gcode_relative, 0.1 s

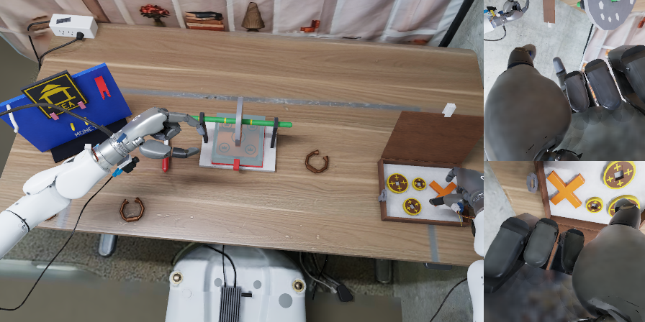R 432 -519 123, 0 0 -100, -77 64 0, 68, tips -71 -125 233, -68 -206 232, -28 -136 138, -7 -141 132, 7 -153 121. L 469 100 284, -12 -89 -44, 95 -22 20, 31, tips -65 147 221, -65 187 220, -32 148 126, -15 158 120, 5 161 111. Camera 110 -17 1036, 39 2 -92, 5 -100 0

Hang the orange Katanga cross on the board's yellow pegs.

T1 G91 G1 X9.1 Y-4.8 Z-10.1 A0.0 B0.1 C-1.1 S58.6
T1 M100 (thumb) 1.4 -3.1 0.2
T1 M100 (index) 0.6 1.4 0.1
T2 G91 G1 X0.0 Y0.0 Z0.0 A0.0 B0.0 C0.0 S34.0
